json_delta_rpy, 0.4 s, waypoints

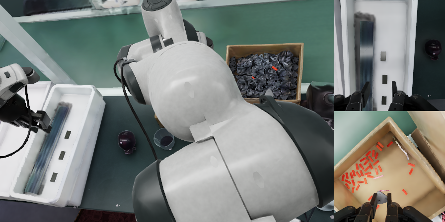R 643 8 97, 2 3 -100, -62 -78 -3, 20. L 436 376 219, 0 0 -100, -5 -100 0, 40. Camera 153 -195 866, 45 28 -85, 13 -96 -25

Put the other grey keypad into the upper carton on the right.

{"right": {"position": {"x": -15.9, "y": -7.7, "z": 20.3}, "rotation": {"roll": -1.4, "pitch": 1.1, "yaw": -0.3}, "grip": 0.00}, "left": {"position": {"x": 0.0, "y": -0.1, "z": 0.0}}}
